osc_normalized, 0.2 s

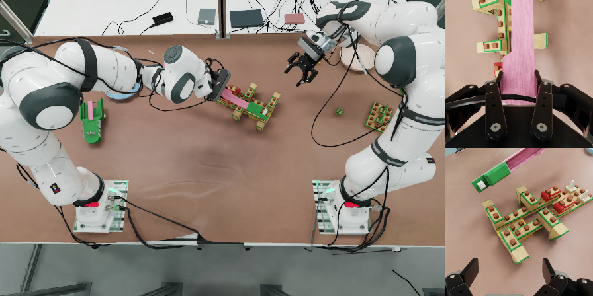R 509 -323 162, -35 60 -72, 87 49 -2, 88. L 414 -9 198, 23 -44 -87, -76 47 -44, 43. Camera -268 -27 1087, 42 2 -91, 0 -100 -2

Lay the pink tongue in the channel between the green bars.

[0.000, 0.000, 0.000, 0.000, 0.000, 0.000, -0.98, 0.005, 0.006, -0.003, 0.000, 0.000, 0.000, 0.93]
